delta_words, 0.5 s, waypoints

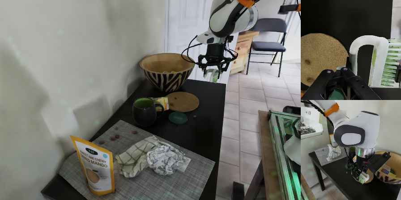R 279 389 789, 1 100 2, 90 0 -44, 62. Camera 531, -2 55 84, 100 4 0

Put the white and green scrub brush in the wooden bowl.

R left 67 up 51 away 94 tipaway 1 cw 36 tipright 4 close 40
